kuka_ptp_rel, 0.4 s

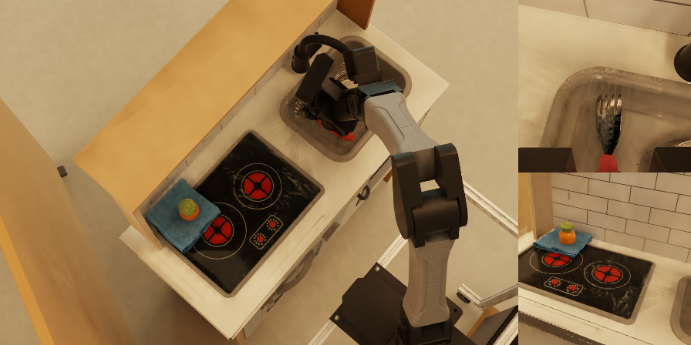R joints -36 123 82 -29 -26 -45, 386 -227 49, 52 16 -84, 24 -97 -3, 15. Camera 137 269 1481, 19 -22 -96, -75 -66 0

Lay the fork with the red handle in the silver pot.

PTP_REL {A1 0.06, A2 1.05, A3 -0.41, A4 1.34, A5 0.44, A6 -2.41}
GRIP(0.0)
